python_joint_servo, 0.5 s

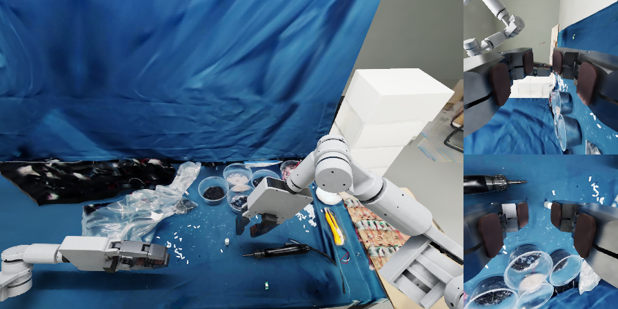R joints 142 -84 34 95 59 -95 67, 435 -66 117, 0 39 -92, 0 92 39, 45. L joints -82 -58 111 -63 54 -87 39, 325 188 164, 0 -100 -1, 0 1 -100, 40. Torso joints 362. Base. Camera 58 1 864, 72 -1 -70, 0 -100 2
right.servo_j([2.483, -1.459, 0.597, 1.650, 1.024, -1.655, 1.170])
right.gripper.move(0.045)
left.servo_j([-1.437, -1.014, 1.933, -1.107, 0.936, -1.527, 0.685])
left.gripper.move(0.040)
torso.move(0.362)
base.move(0.000, 0.000, 0.000)

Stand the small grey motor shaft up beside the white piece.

right.servo_j([2.468, -1.434, 0.618, 1.669, 1.034, -1.644, 1.149])
right.gripper.move(0.044)
